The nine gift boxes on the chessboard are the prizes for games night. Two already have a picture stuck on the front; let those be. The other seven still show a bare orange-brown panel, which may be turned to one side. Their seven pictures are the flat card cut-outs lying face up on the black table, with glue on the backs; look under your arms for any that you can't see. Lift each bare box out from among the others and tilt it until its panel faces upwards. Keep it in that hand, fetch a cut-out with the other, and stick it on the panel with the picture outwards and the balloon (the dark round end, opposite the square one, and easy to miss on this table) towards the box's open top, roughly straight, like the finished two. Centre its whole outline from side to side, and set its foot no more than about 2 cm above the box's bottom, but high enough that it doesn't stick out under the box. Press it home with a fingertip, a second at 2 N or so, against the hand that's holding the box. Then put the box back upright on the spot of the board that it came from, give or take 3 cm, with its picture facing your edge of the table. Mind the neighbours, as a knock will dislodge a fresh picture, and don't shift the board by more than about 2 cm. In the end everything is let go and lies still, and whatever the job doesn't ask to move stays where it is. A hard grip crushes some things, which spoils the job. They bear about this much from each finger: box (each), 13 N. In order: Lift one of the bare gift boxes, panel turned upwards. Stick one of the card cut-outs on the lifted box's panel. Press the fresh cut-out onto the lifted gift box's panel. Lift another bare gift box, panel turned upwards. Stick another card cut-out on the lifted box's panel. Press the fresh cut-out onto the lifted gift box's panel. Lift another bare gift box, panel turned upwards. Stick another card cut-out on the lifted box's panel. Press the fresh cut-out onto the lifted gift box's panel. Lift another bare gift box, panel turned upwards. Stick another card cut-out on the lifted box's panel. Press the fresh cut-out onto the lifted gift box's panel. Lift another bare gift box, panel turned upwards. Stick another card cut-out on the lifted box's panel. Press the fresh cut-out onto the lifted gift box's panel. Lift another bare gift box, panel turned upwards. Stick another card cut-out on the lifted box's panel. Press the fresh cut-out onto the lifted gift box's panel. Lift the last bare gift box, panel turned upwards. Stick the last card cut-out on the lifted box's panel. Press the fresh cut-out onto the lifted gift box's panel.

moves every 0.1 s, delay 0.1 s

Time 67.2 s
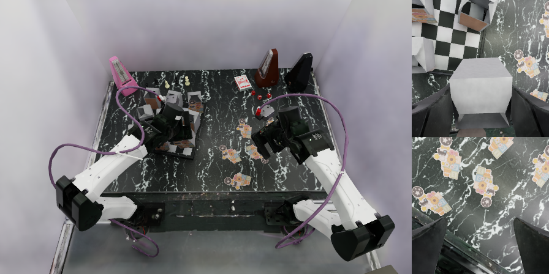C562 R548689349467578553580493560088 L470689363517574565598481497062

L489490517514497501500
L491489516512497500500
L494489517511497500500
L495491516509496500500
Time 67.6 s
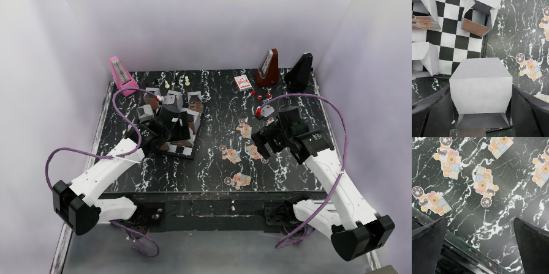C562 R548689349467578553580493560088 L468688364517571568598482495062

L495493514509496500500
L494493514508496500500
L495493512507497500500
L497492510506497499500
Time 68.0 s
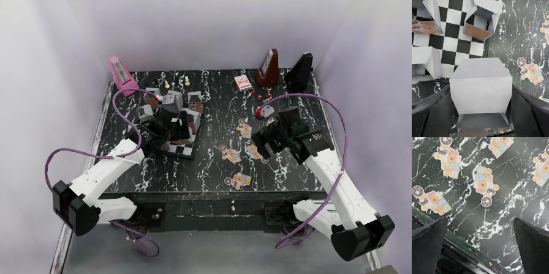C562 R549689348467578553580493560088 L467688365515569571598483495062

L500493507505499499500
L501497503
hold
L501501499
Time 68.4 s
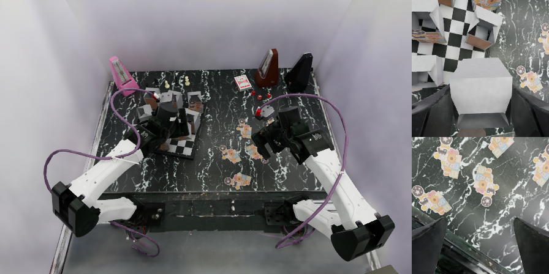C562 R549689348467578553580493560088 L467685368515565575598482496062

L501502498
L501502498
L501502498
L501501498
L501501498
L501501498
L501501498
L501501498
L501501498
hold
L502512500496500502500
L503522502493500504500
L504536504489500507500
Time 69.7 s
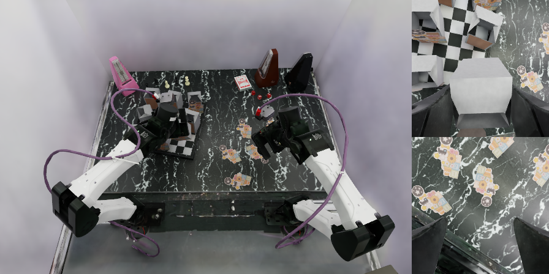C562 R549689348467578553580493560088 L467686368514565575598483496062

L505548505486500509500
L505542504488500508500
L504540502489500507500
L503535501490500506500
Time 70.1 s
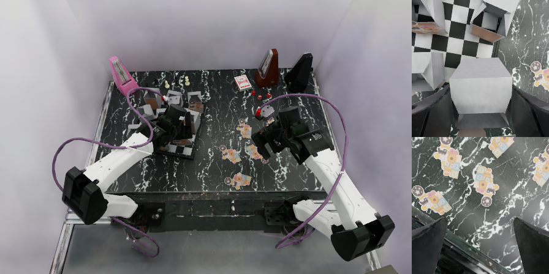C562 R549689348467578553580493560088 L468698369508574566600491498062

L502532501491500506500
L502531500491500506500
L501527499493500505500
L501522499494500504500
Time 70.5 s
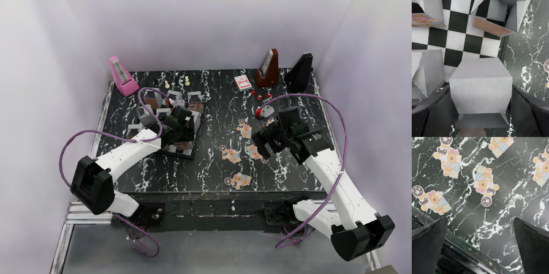C562 R549689348467578553580493560088 L468706370504580561600497499062

L501519499495500503500
L501515499496500502500
L501514499496500502500
L501514499496500502500
